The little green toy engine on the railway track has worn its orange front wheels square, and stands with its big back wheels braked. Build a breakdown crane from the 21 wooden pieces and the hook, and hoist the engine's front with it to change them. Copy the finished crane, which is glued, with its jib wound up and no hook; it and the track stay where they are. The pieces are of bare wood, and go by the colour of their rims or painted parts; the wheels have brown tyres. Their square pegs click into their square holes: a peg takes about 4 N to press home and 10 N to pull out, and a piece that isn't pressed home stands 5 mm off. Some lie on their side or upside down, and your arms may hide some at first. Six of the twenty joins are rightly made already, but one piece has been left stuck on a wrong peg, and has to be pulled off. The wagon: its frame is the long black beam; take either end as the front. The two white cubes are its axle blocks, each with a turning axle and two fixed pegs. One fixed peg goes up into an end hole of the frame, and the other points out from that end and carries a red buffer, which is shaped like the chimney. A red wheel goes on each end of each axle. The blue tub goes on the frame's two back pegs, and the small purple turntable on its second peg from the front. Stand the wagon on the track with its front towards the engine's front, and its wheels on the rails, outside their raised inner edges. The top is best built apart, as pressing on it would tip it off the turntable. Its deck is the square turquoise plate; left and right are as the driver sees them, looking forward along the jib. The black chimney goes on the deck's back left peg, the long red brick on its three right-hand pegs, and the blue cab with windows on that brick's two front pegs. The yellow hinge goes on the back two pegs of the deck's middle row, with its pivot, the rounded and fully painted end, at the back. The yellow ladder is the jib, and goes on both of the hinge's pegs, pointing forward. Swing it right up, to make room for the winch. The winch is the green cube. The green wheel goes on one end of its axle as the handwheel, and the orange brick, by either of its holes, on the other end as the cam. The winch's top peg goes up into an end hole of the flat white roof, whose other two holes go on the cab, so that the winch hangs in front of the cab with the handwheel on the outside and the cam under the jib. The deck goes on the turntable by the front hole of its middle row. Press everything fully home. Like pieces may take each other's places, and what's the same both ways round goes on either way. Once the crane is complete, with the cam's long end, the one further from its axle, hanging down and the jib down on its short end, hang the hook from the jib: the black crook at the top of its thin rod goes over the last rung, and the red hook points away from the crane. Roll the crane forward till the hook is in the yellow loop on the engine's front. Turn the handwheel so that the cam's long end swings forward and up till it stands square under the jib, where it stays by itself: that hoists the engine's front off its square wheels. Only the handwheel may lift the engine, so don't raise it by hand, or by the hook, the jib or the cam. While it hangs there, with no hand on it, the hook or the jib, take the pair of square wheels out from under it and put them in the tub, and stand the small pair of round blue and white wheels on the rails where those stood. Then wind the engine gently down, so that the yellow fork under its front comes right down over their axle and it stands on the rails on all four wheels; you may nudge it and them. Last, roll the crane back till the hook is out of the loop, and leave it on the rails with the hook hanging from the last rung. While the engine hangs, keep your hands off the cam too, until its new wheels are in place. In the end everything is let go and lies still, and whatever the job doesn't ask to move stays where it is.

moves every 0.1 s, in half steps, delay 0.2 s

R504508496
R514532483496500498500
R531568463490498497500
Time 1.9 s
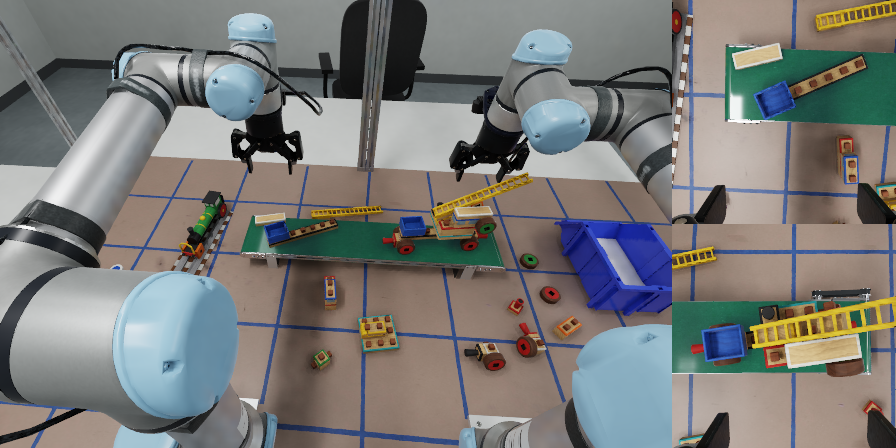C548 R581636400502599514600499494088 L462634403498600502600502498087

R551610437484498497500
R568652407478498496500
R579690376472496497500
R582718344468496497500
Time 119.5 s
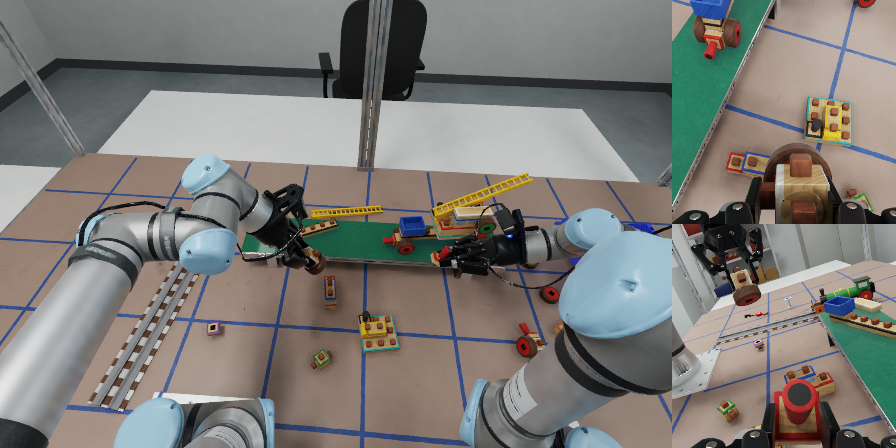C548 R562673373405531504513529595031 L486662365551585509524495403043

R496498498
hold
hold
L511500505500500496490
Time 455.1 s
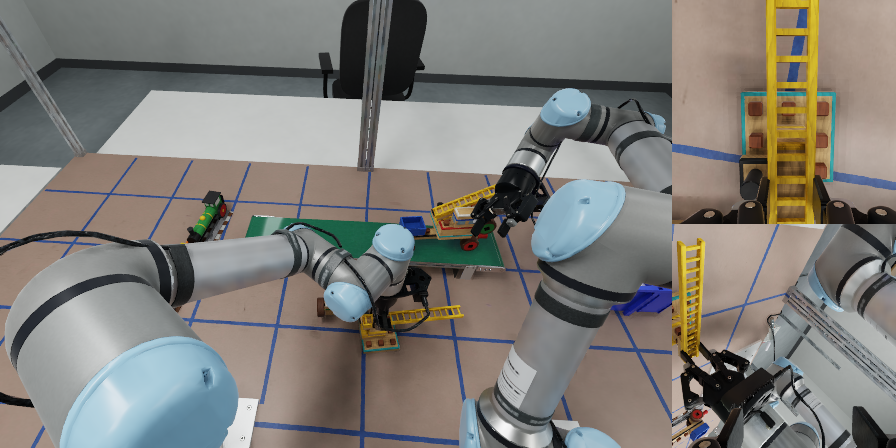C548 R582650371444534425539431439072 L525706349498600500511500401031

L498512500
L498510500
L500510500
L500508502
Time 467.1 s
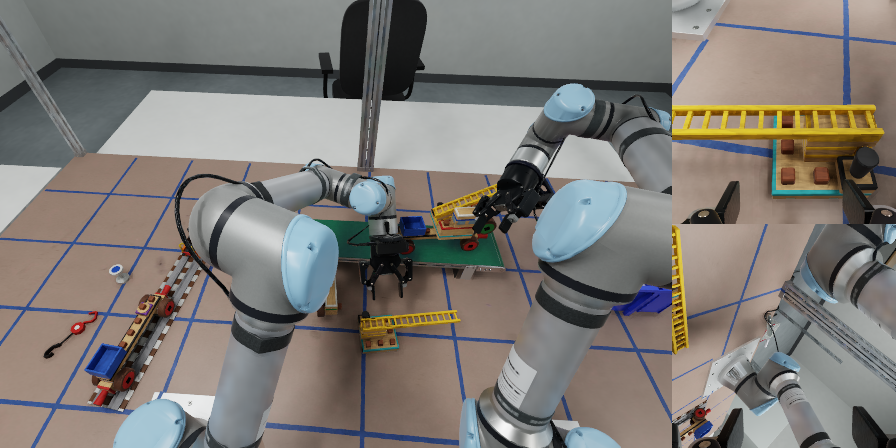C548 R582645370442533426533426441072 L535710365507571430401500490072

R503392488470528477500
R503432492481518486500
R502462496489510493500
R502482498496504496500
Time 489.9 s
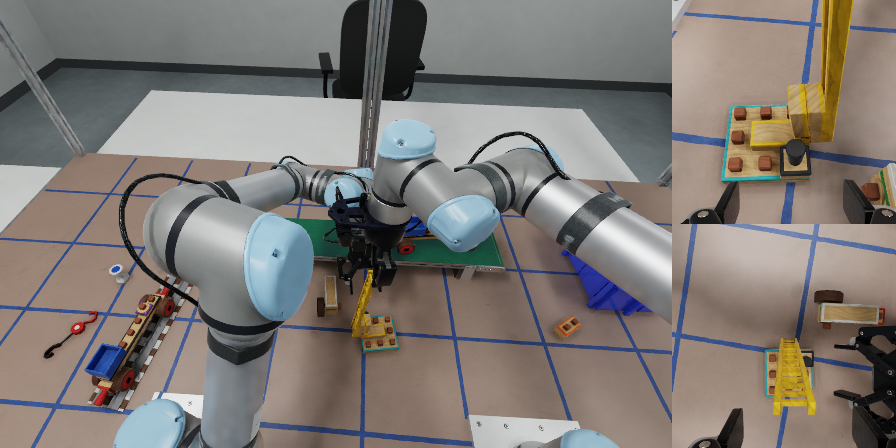C548 R519653349494600499489500599072 L517704367508579440400503492072

L298470464541504506500
L332480463535504507500
L383490470523502506500
L430496480514502503500
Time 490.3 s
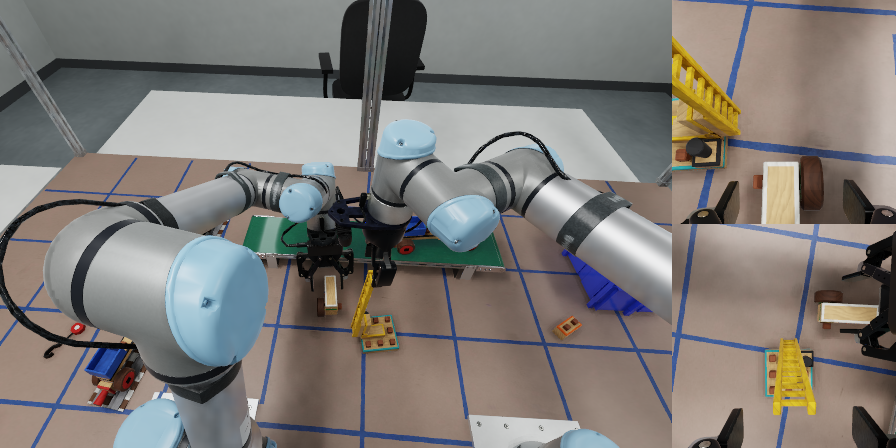C548 R519653349494600499489500599072 L492698365506589455400504495072

L463500487506500501500
L481500494
L491502495
L496502496
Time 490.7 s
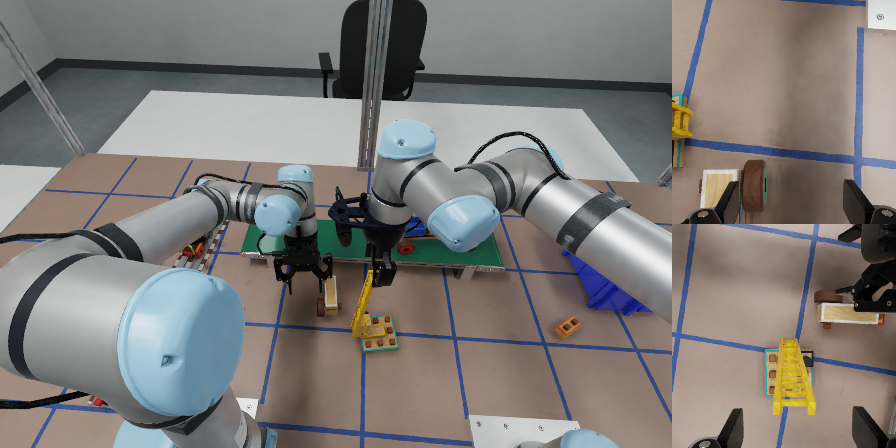C548 R519653349494600499489500599072 L481697362504592462400503495072

hold
hold
hold
L505504506504502502500
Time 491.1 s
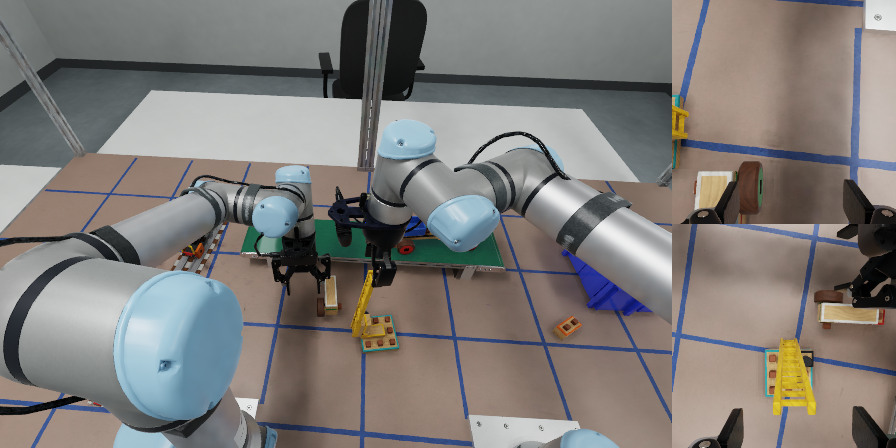C548 R519653349494600499489500599072 L480697362504592462400502495072

L516512517512502503500
L529524534523502506500
L549534550535502509500
L564540562545500508500
L578540567553500507500
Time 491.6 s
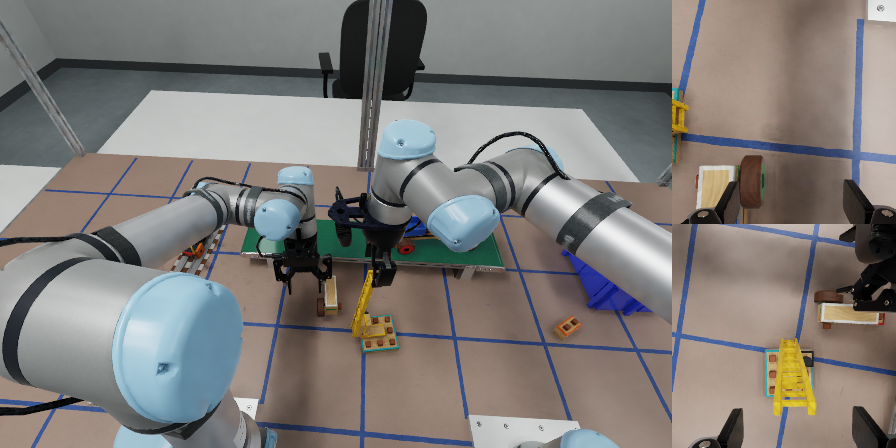C548 R519653349494600499489500599072 L482699364503594466400502496072

L584534565555498505500
L579526557550498501500
L566516542540498500500
L547510528526498500500
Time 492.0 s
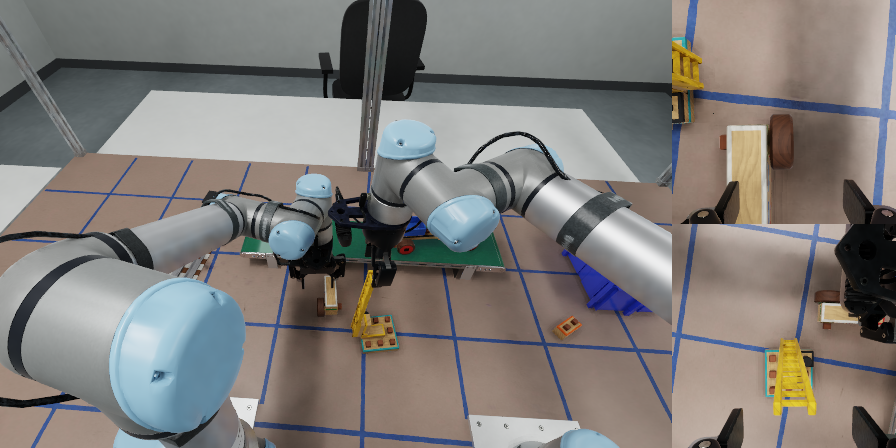C548 R519653349494600499489500599072 L490703371500599486400499496072

L530506515516498499500
L517504507508500499500
L508502503
L504502502
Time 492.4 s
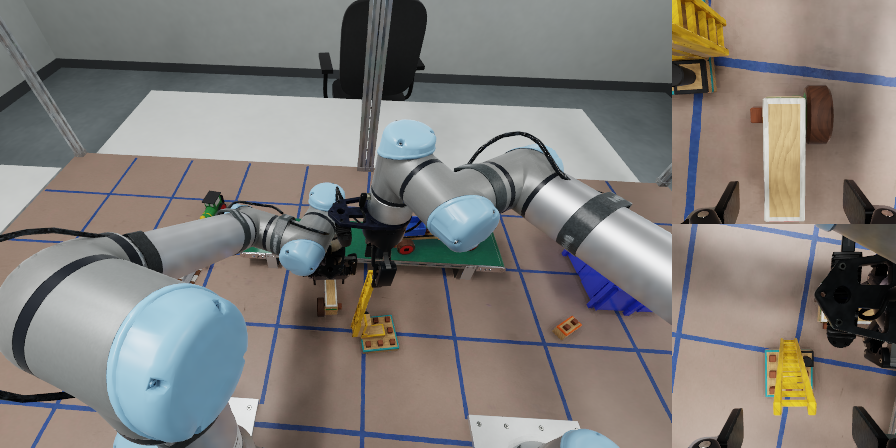C548 R519653349494600499489500599072 L496705375500600499400500495072

hold
hold
hold
hold
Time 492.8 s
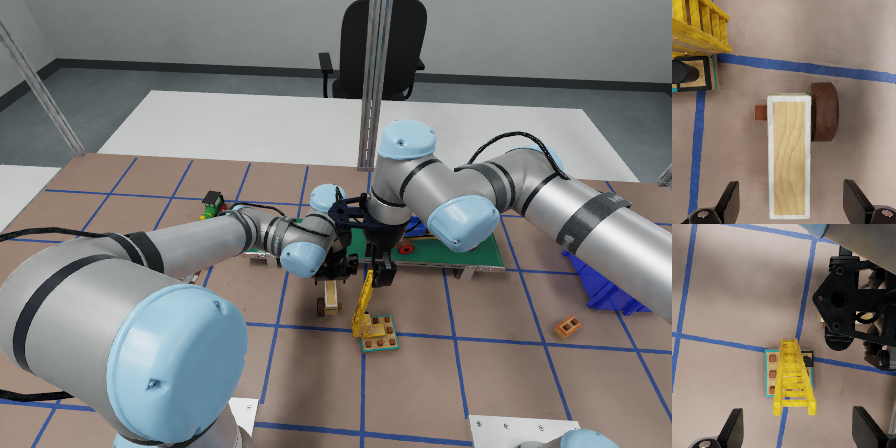C548 R519653349494600499489500599072 L497705376500600500400500495072

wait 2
L500510500500500500479
L500522500500500500479
L500528500500500500479
L500536498
L500542498500500500488
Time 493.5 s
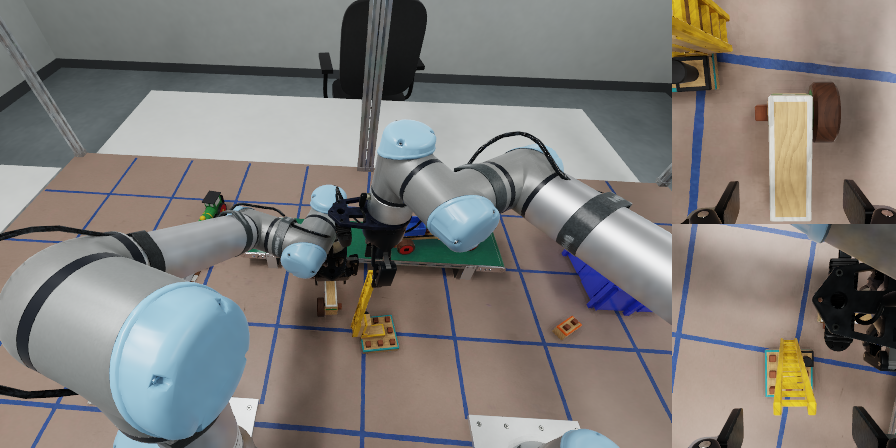C548 R519653349494600499489500599072 L497706376500600500400500495068

L500538498
L500538500
L500538500
L500536500
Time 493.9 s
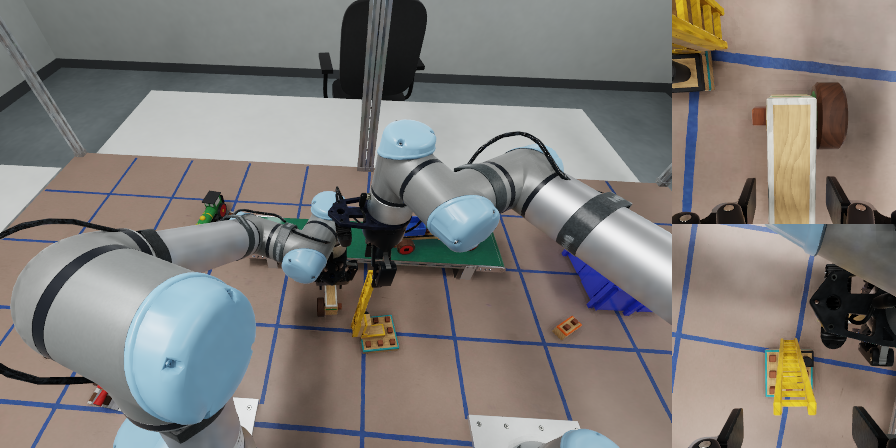C548 R519653349494600499489500599072 L497711376500600500400500495051

L500528500
L500524498
L500522498
L500518498
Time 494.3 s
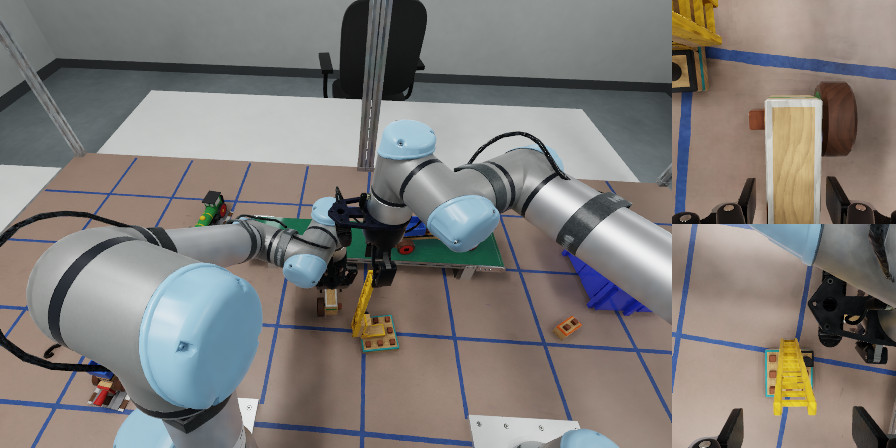C548 R519653349494600499489500599072 L497715376500600500400500495051

L500516498
L498510500500498500460
L498508500500498500460
L498504500500498500460
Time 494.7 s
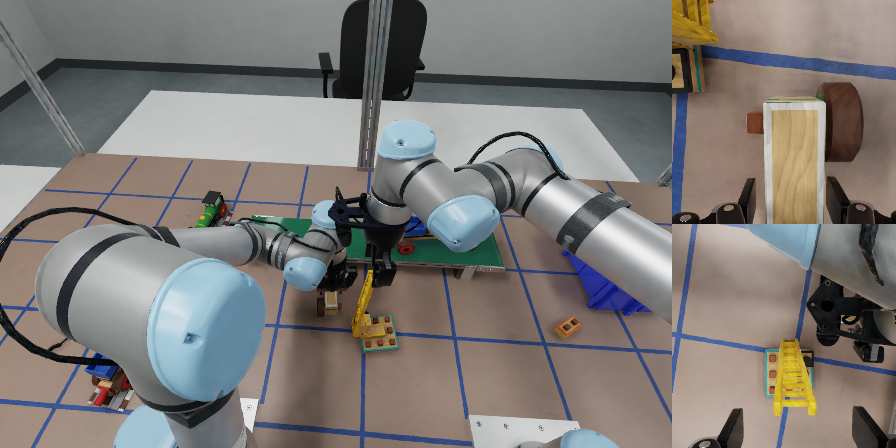C548 R519653349494600499489500599072 L497717376500600500400500495051

hold
L498502500500500500460
L500502500500500500468
L500502500500500500468
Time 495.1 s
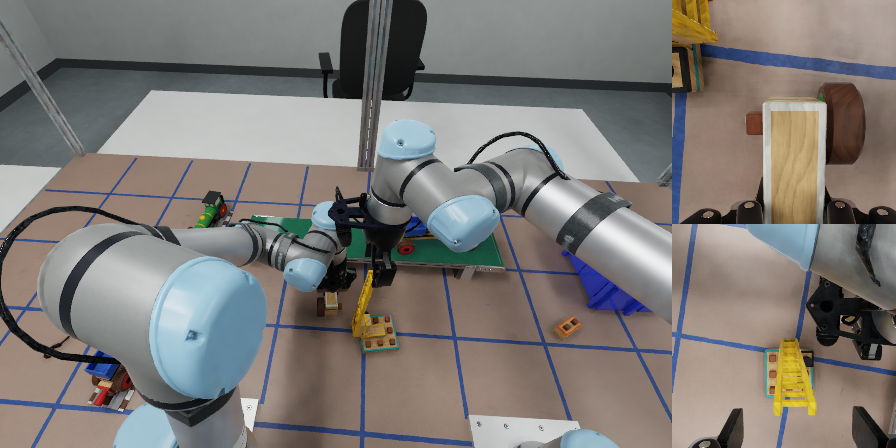C548 R519653349494600499489500599072 L497717376500600500400500495032

L500502500500500500468
L498502500
L498502498
L498502498
hold
L498496498
L500490498
L500478498
L500468500
L500468502
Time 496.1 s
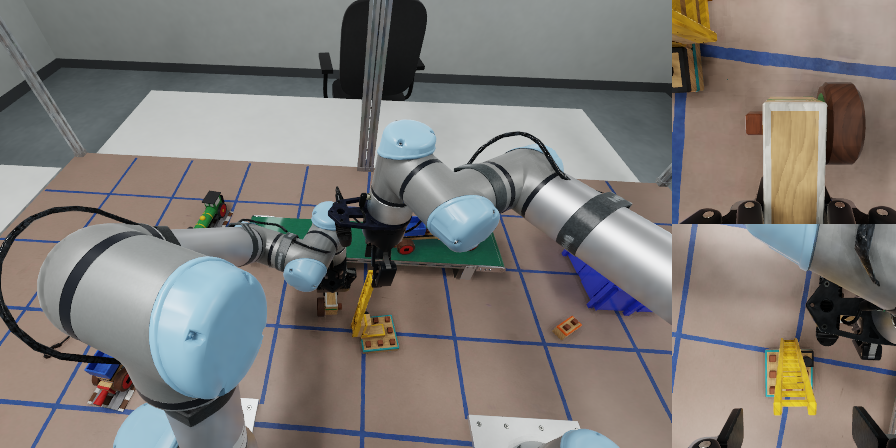C548 R519653349494600499489500599072 L497717375500600500400500495032

L500462502
L500458502
L500464502
L500472502
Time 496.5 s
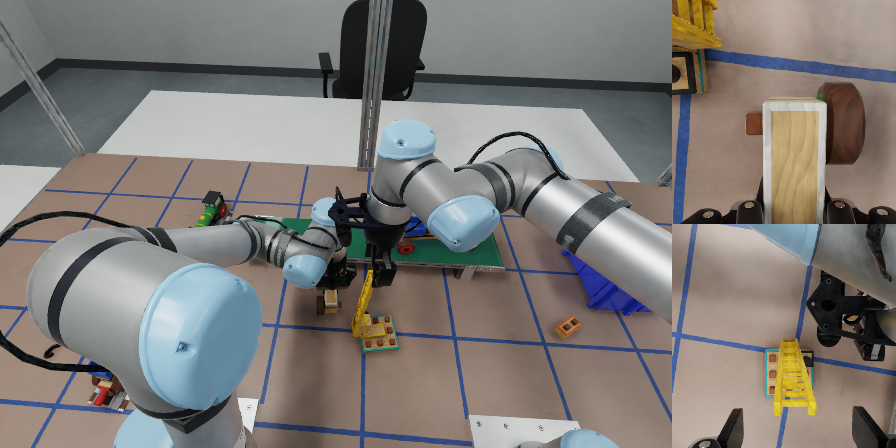C548 R519653349494600499489500599072 L497714375500600500400500495032

L500482502
L500490502
L500492502
L500496502
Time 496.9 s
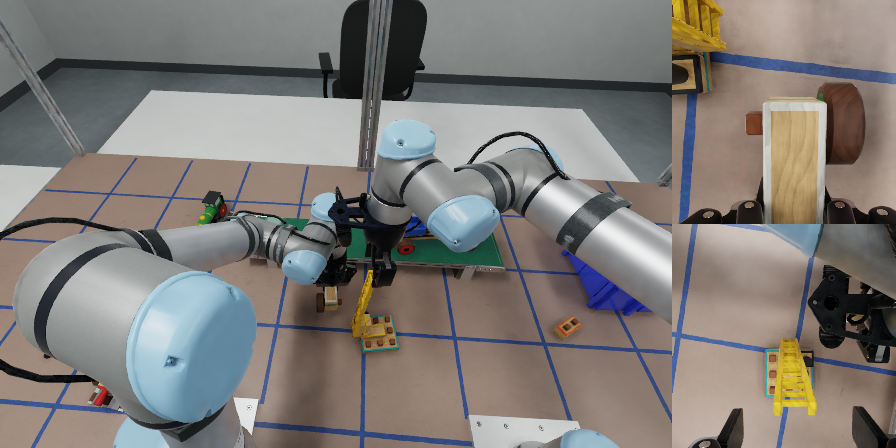C548 R519653349494600499489500599072 L497711375500600500400500495032

hold
hold
hold
hold
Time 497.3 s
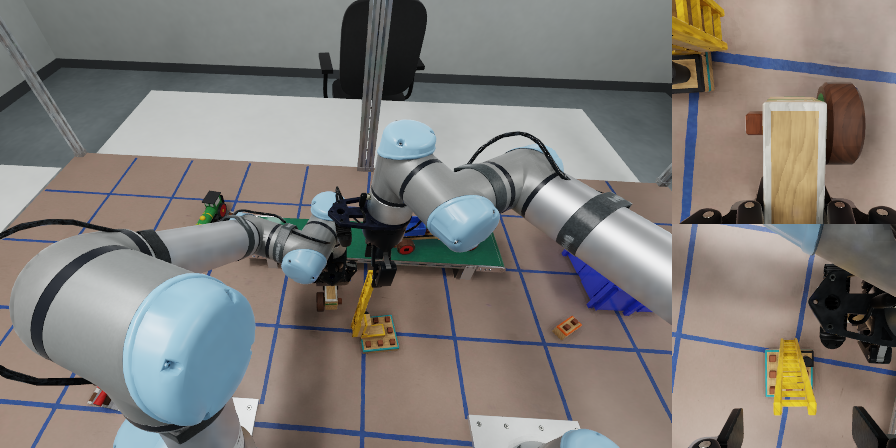C548 R519653349494600499489500599072 L497710375500600500400500495032

R508502503
R529510511502498498500
R562522522502496498500
R604534537502494498500
R642548543504490498500
R677562544504488498500
R702576538504486498500
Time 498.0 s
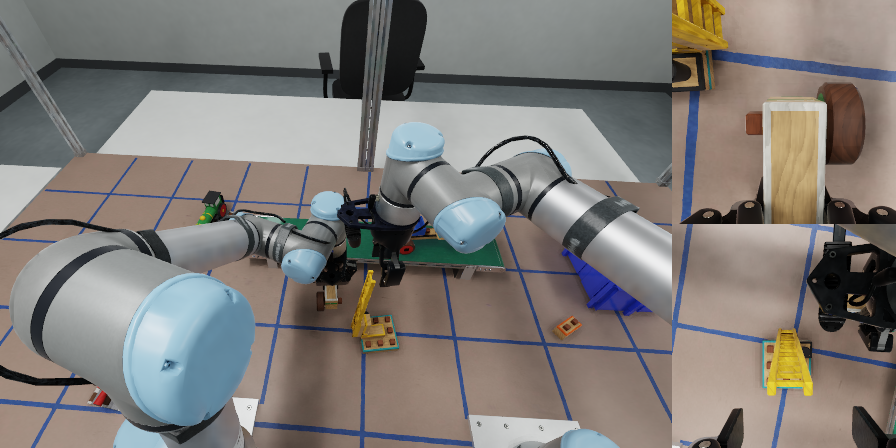C548 R525655351495600499487500599072 L497710376500600501400500495032

R717586527504484498500
R724594510504482498500
R718596494504482498500
R705596479502482498500
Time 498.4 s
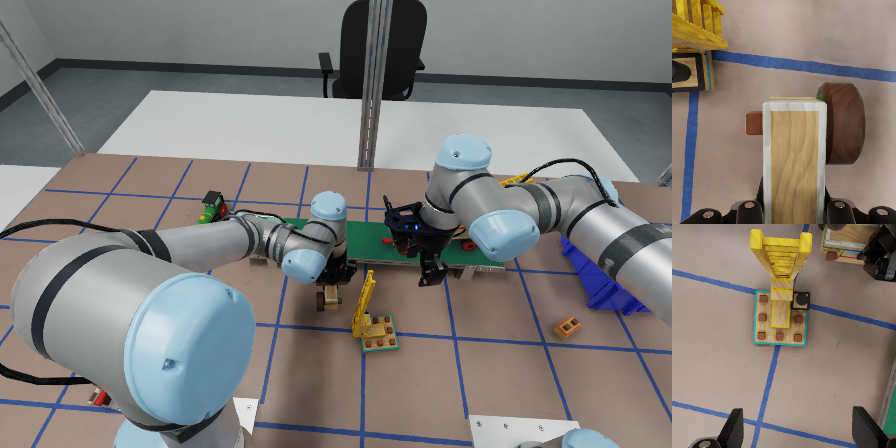C548 R547664356496600500481499598072 L497710376500600500400500495032

R686592469502484498500
R659584463502486498500
R627572464502488498500
R592554470502492498500
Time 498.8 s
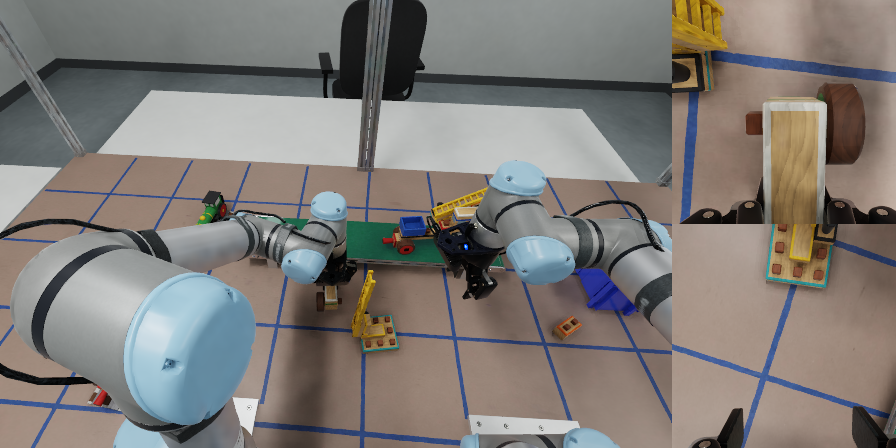C548 R572675354497600501474498597072 L497710376500600500400500495032

R558534479
R535520489
R520510494
R510504497
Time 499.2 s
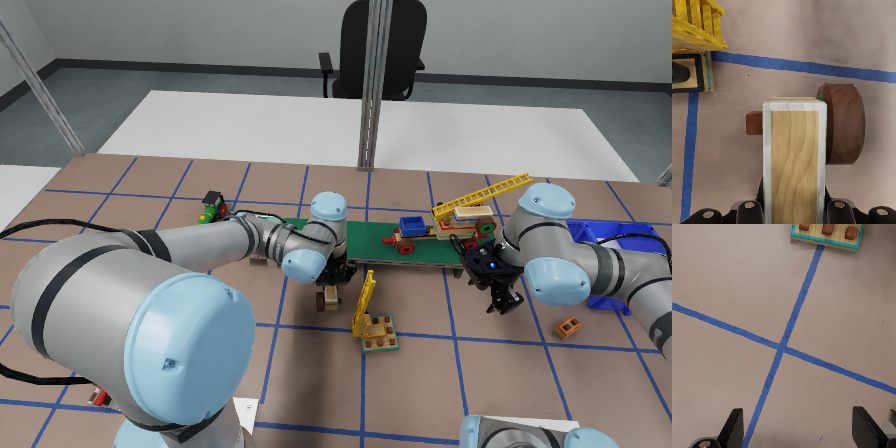C548 R584682351498600502470498595072 L497710375500600500400500495032

R506502499
hold
hold
R511504505
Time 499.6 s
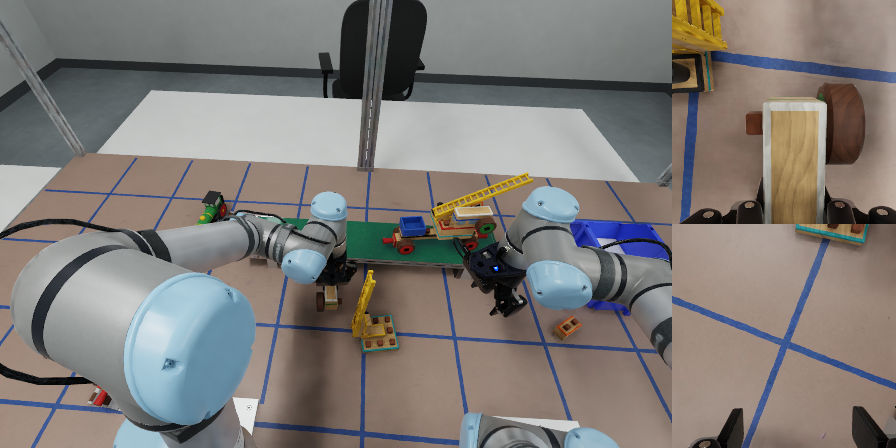C548 R586683350498600502470498595072 L497710375500600500400500495032

R534514517500498500500
R569530532500494498500
R613550546500490498500
R655570552498486498500
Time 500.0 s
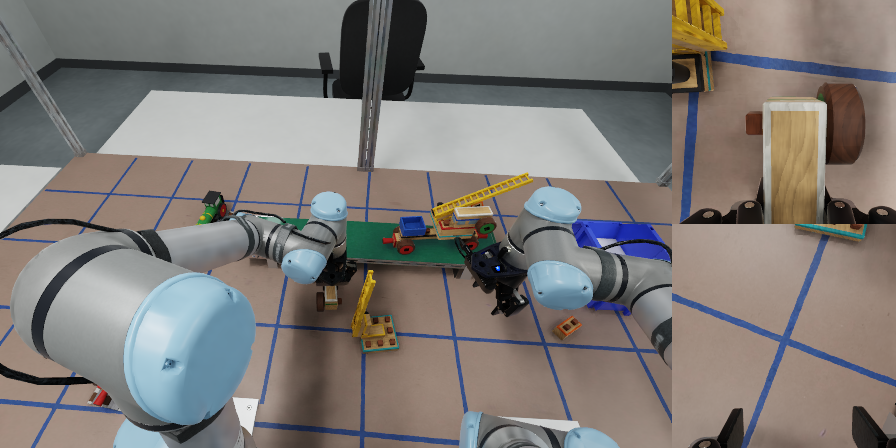C548 R588684351498600502470497595072 L497710375500600500400500495032

R695588549498482498500
R726600536498480498500
R683580522498484498500
R693586505498484498500
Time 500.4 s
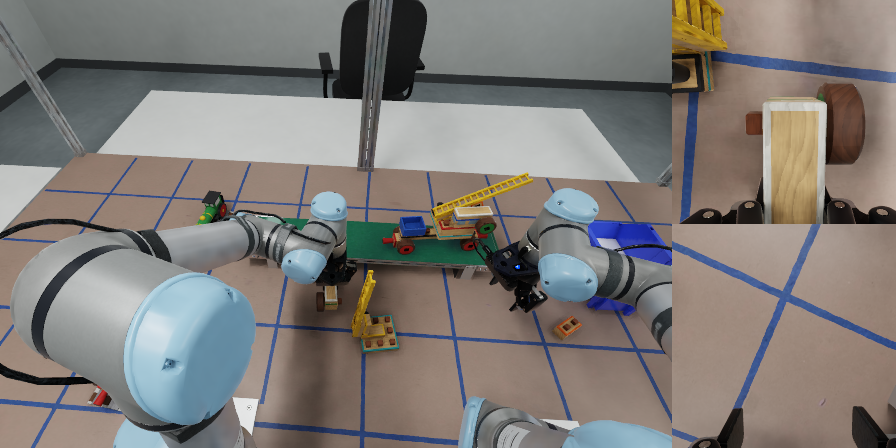C548 R605691357499600502465498594072 L497710375500600500400500495032

R695588484498484498500
R702592470498484498500
R695590456498484498500
R670580450498486498500
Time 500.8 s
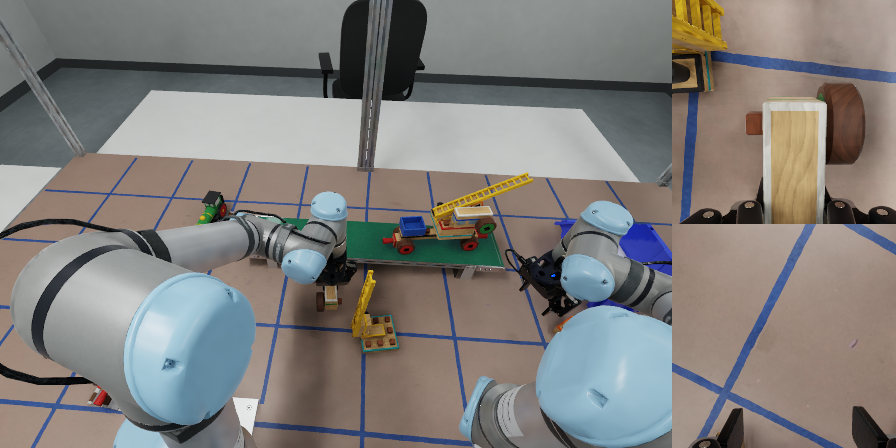C548 R629701358500600501458499591072 L497710375500600500400500495032

R629562456498488500500
R583542466498492500500
R546524480
R523512490
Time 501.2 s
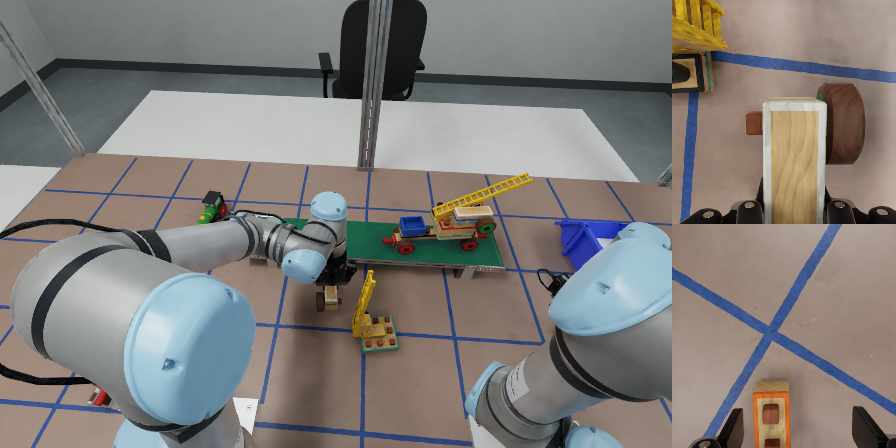C548 R650711353500600500453500588072 L497710375500600500400500495032

R510506495
R504504498
hold
hold
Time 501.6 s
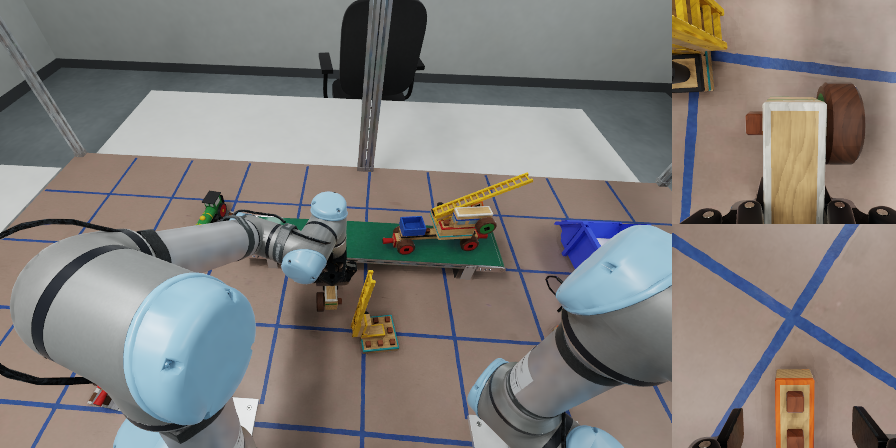C548 R654713351500600500451500587072 L497710376500600500400500495032

hold
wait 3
R498510502500500500480
R498522502500500500480
R498528502500500500480
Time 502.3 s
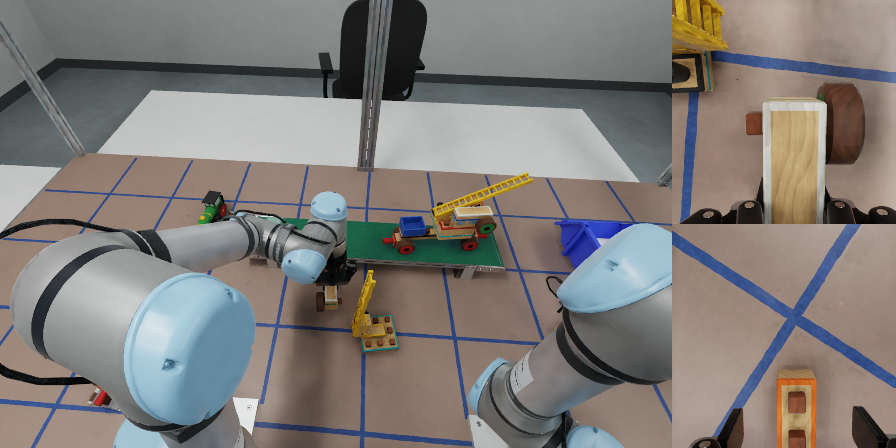C548 R654713351500600500451500587072 L497710376500600500400500495032

R498536502
R498542500500500500486
R498538500
R498538500
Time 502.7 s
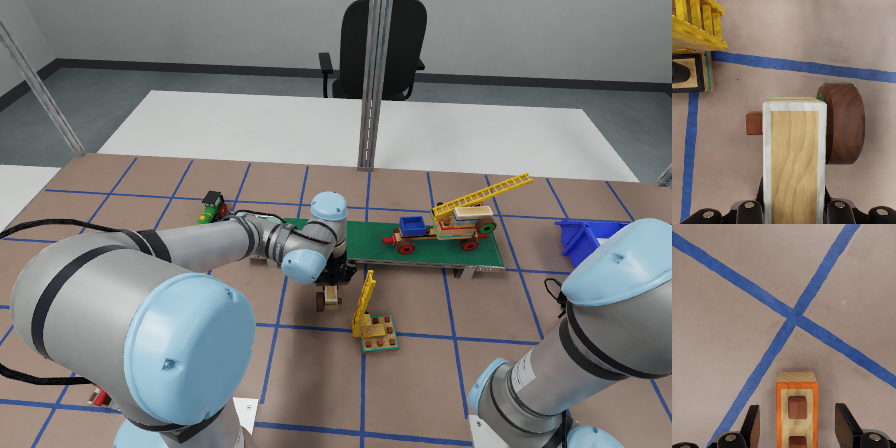C548 R654716351500600500452500588052 L497710376500600500400500495032

R498536500
R498536502
R498528502
R498524502
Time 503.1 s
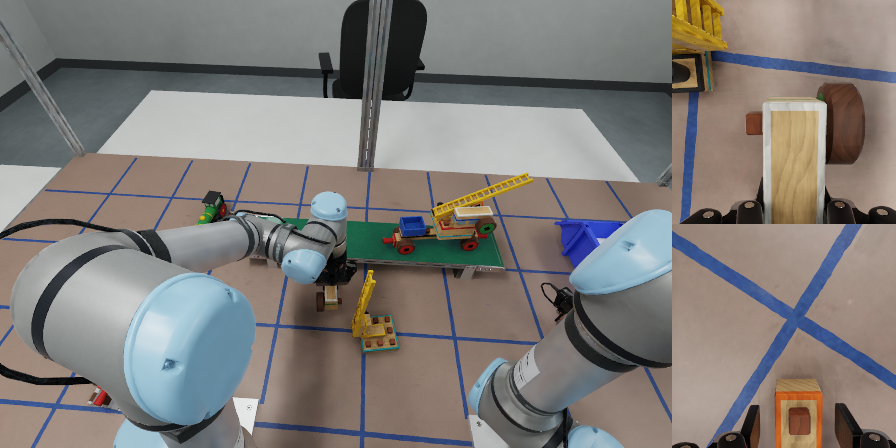C548 R654721351500600500452500588052 L497710376500600500400500495032

R498522500
R498518500
R498514500
R498510500500498500460
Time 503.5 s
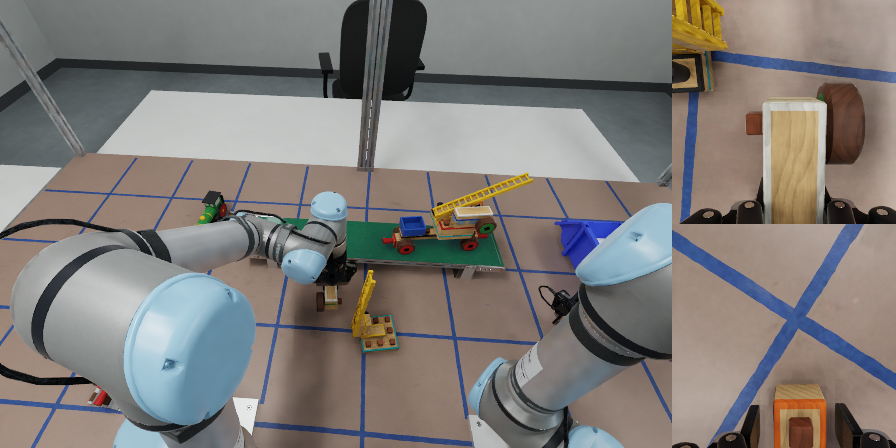C548 R654724351500600500452500588052 L497710376500600500400500495032

R498506502500498500460
R498502502500498500460
hold
R498500502500500500460
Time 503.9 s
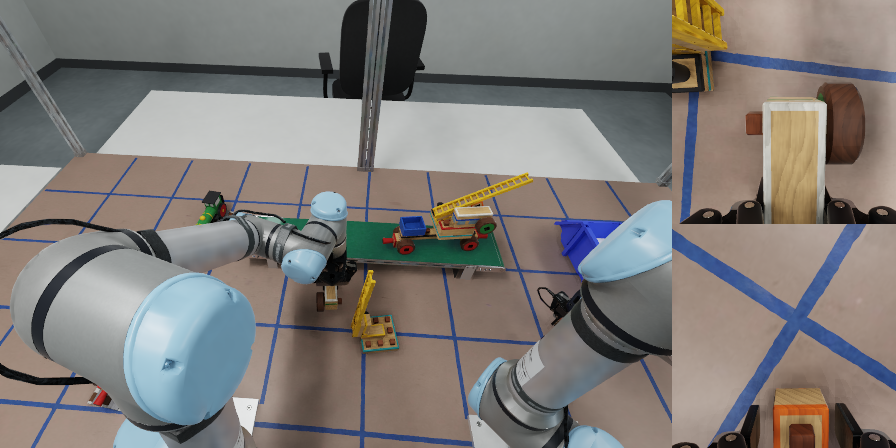C548 R654726351500600500452500588049 L497710376500600500400500495032

R498500502500500500469
R498500502500500500469
R498500500500500500469
hold
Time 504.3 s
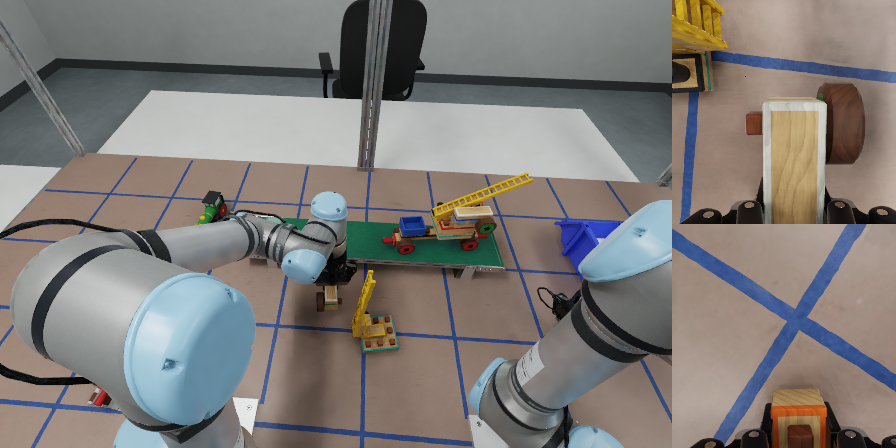C548 R654726351500600499451501587032 L497710376500600500400500495032

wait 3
R500496500
R500490500
R500478500
R502466500
R502468502
R502464502
R502460502
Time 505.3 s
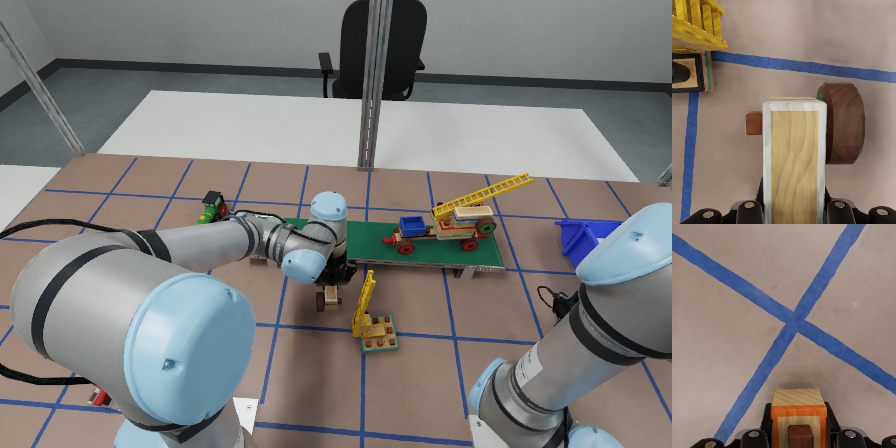C548 R654724351500600499451501587032 L497710376500600500400500495032

R502466500
R502474500
R502484500
R502490502
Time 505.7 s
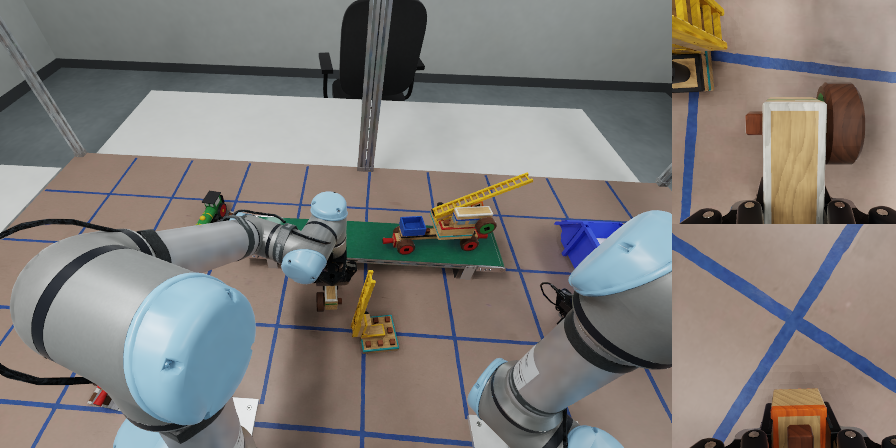C548 R654720351500600499451501587032 L497710376500600500400500495032

R504494502
R504496502
hold
hold
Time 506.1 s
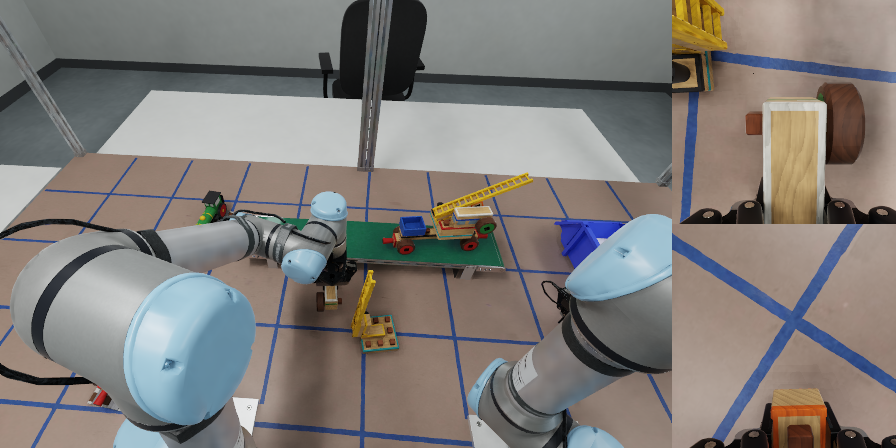C548 R654718351500600499451501587032 L497710376500600500400500495032

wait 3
L509470505
L527404510504498496490
L541336508505496491490
L545316504507494491490
L534350499505496491490
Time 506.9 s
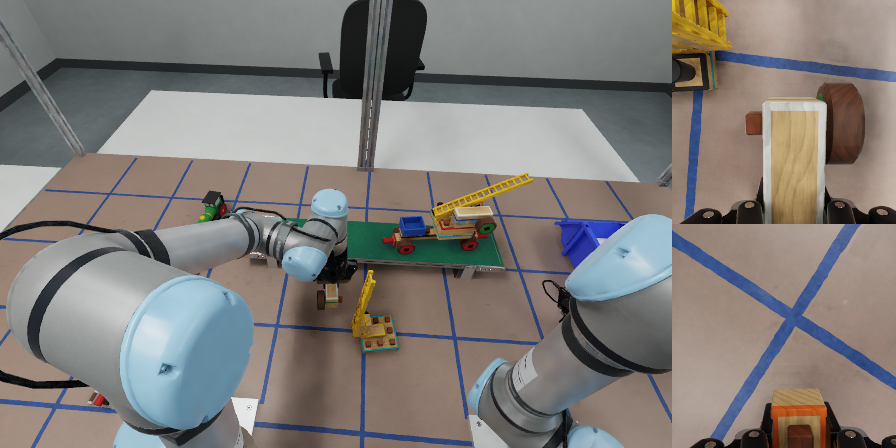C548 R654718352500600500451500587032 L498706376500600501400500495032

L522398496504498496490
L512442495
L506472497
L504486498
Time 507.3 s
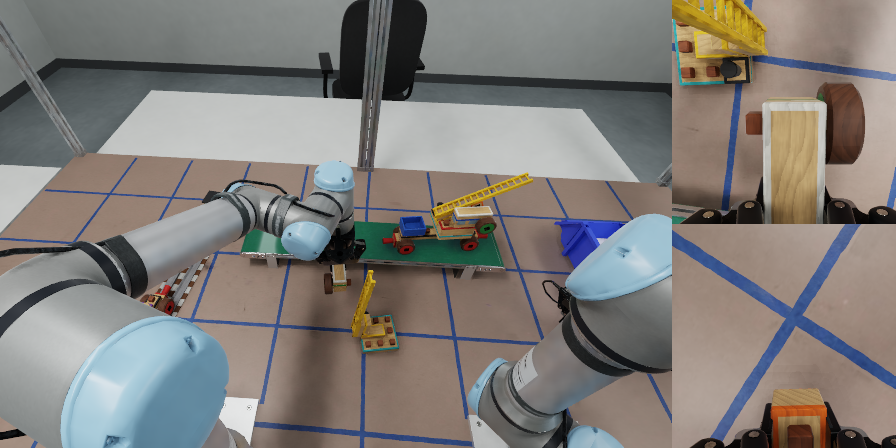C548 R654718351500600500451500587032 L502688377503600503400503493032

L502494500
hold
hold
hold
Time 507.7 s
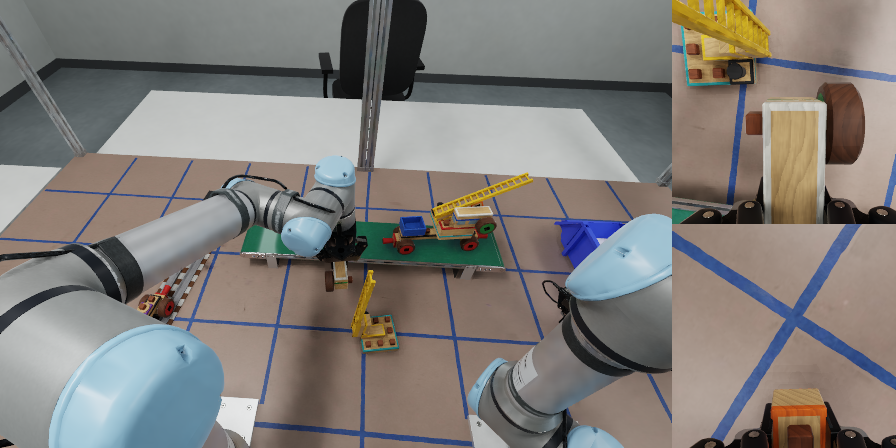C548 R654718351500600499451501587032 L502686376503600503400504493032

L541496510505494489490
L633480526513484469490
L722462532519476448490
L703464528518480452490
L700462516514482453490
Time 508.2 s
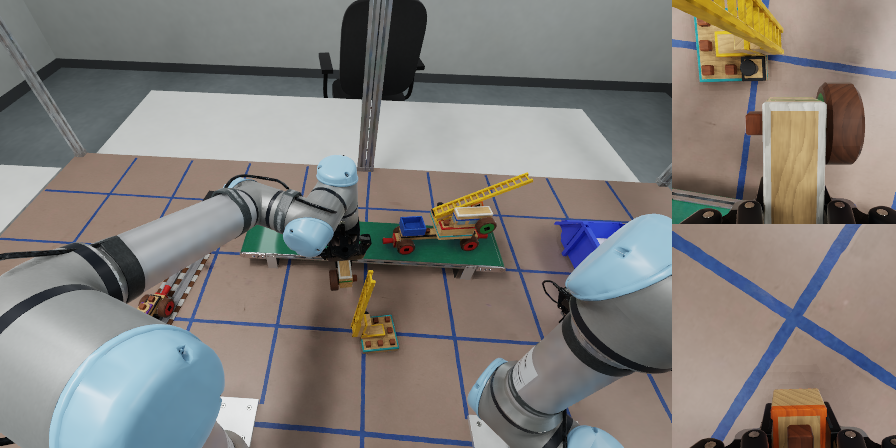C548 R654718351500600499451501587032 L508684377508600506401508491032

L637472508509488467490
L589482502504492480490
L548492502503496488490
L524498500
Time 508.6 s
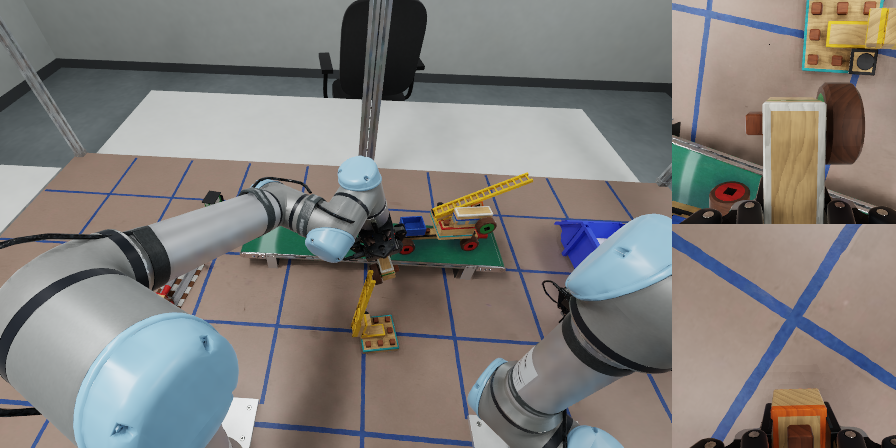C548 R654718351500600499451501587032 L531680380526596514405528484032

L510500501
L504502500
hold
L500504500
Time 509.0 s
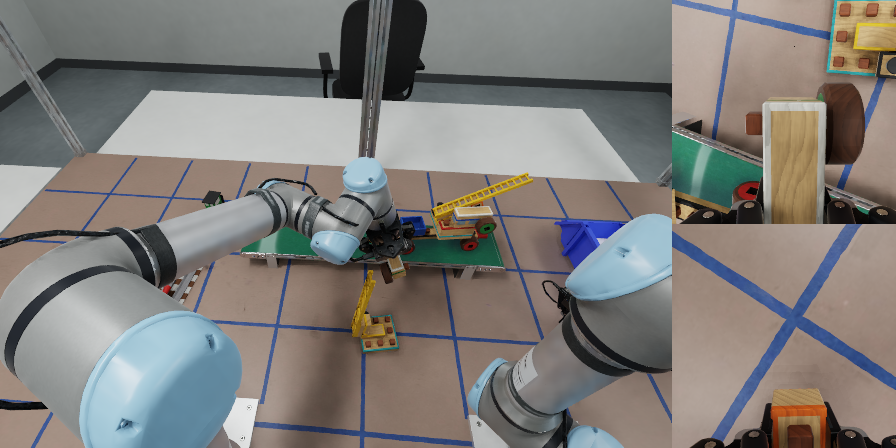C548 R654718351500600499451501587032 L536679380529594515407532483032

L498504498
L498504498
hold
hold
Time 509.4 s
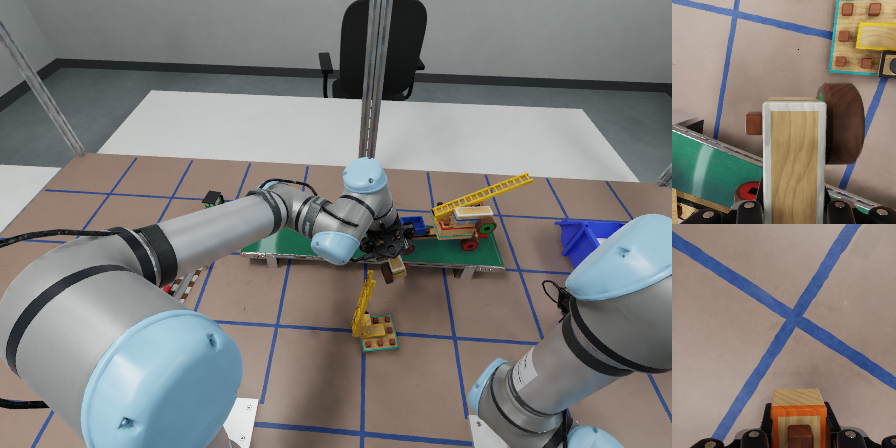C548 R654718351500600499451501587032 L536679380530594515407532483032

hold
R492502503500500502490
R471502513501498510490
R438504524502496522490
R395502540501494536490
R352498550501492550490
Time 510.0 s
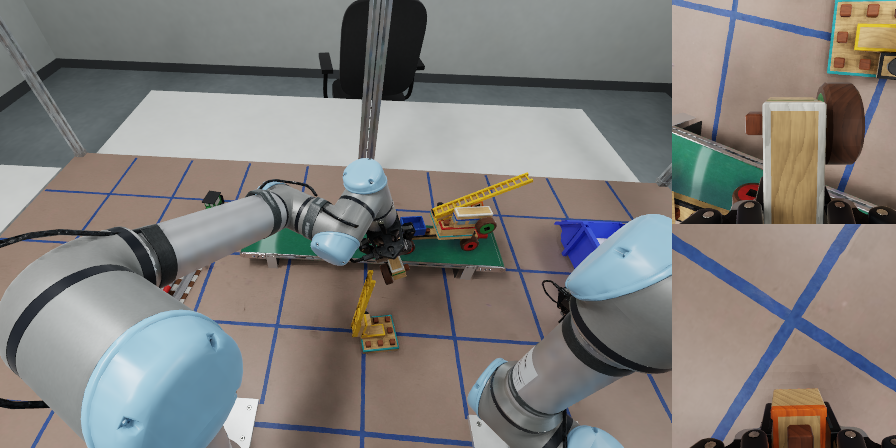C548 R653718352499600500451500587032 L536679380530594515407532483032

R310486557498492562490
R274470559493492575490
R246450557489496583490
R297454540490498565490
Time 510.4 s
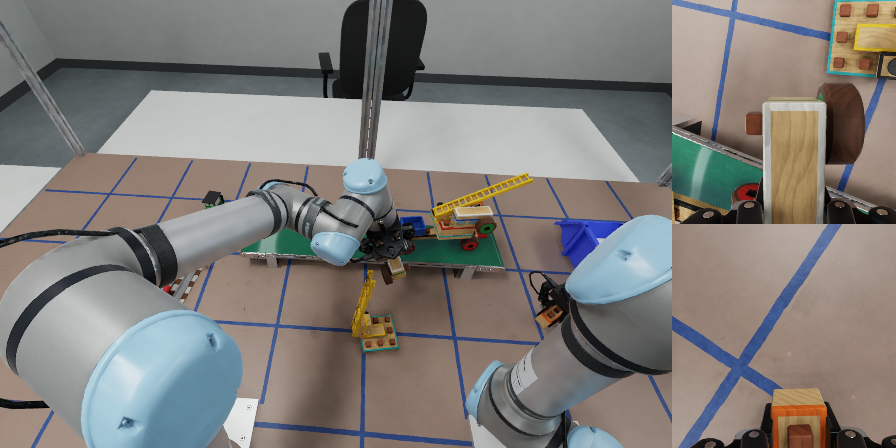C548 R637718357480598500450490586032 L536679380529594515407532483032

R286436535484500570490
R278416530478504572490
R258392528473506579490
R307408521476506564490
